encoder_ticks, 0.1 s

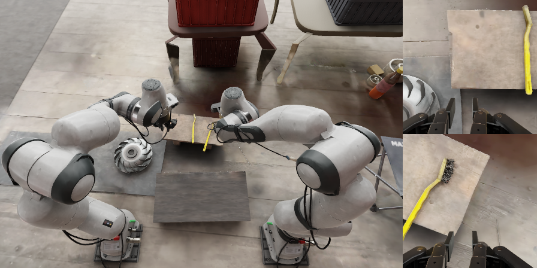R joints -5 7 36 -134 -7 139 19, 434 -124 149, 0 -1 -100, 29 -96 1, 30. L joints -19 -3 -6 -137 0 135 -19, 442 186 189, 0 0 -100, -11 -99 0, 28. Camera -108 -17 1210, 46 2 -89, 2 -100 -1
1994,2127,2459,521,1974,3633,2265,30,1831,2019,1983,484,2043,3584,1832,28

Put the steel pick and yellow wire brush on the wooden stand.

1962,2075,2460,453,2023,3661,2164,30,1807,2057,1963,532,2045,3568,1806,28
